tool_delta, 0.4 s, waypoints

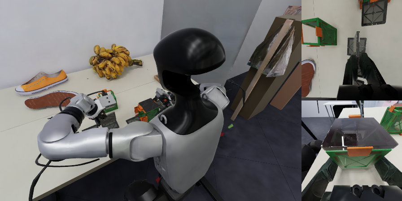R 9 535 533, -78 41 -47, -51 1 86, 73. L -203 488 444, 21 88 43, 52 27 -81, 6. Camera 572, 0 66 75, 100 0 0

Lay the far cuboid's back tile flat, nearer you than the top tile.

R497501499499498502487 L373558440558506534494
